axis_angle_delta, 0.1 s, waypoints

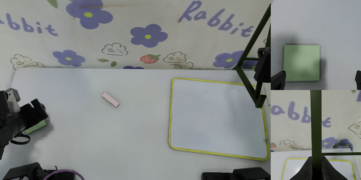R 305 -297 326, 82 -3 -58, -4 -100 0, 9. L 210 367 88, 48 15 -87, 49 -87 12, 88. Camera 53 -2 715, 37 2 -93, 1 -100 -2

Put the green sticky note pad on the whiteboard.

right position: 0.0 0.0 -0.1; rotation: -0.61 -0.78 -0.14 0.6; gripper: 0.0
left position: -1.6 2.4 -4.0; rotation: 0.58 0.74 -0.33 7.0; gripper: 8.8
